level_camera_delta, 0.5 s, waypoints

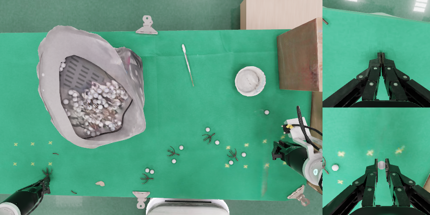R 333 827 -199, 0 100 1, 98 0 19, 13. L -474 874 -356, -4 100 3, -99 -4 -12, 2. Camera 889, -6 99 -10, 100 6 0

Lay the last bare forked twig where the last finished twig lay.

R500500500500500500487 L500454500500500501498
